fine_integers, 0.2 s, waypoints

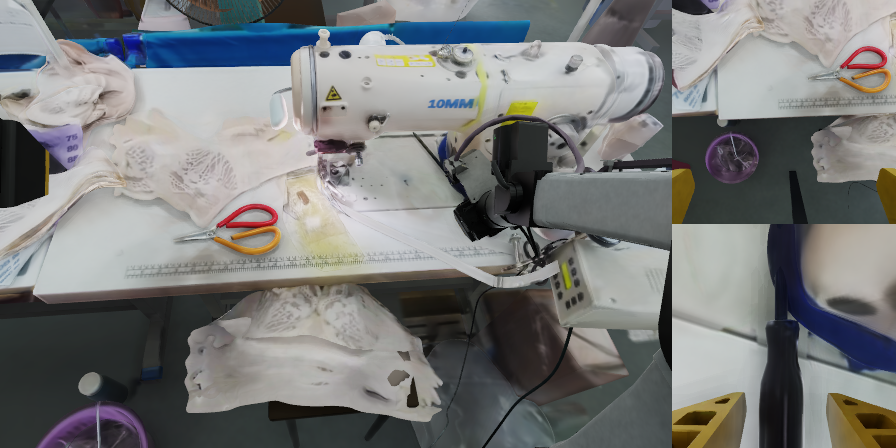R 414 -309 22, 51 -21 -83, 30 -87 40, 40. L 278 267 308, 49 -2 -87, -3 -100 1, 94. Camera 53 2 554, 55 -9 -83, -9 -99 4
41442,-30875,2244,26709,5672,6746,3981,27843,26685,30765,30234,-427,7855,9400

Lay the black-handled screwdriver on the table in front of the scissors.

41428,-30871,2043,26720,5676,6729,552,27845,26683,30785,30230,-427,7866,9400
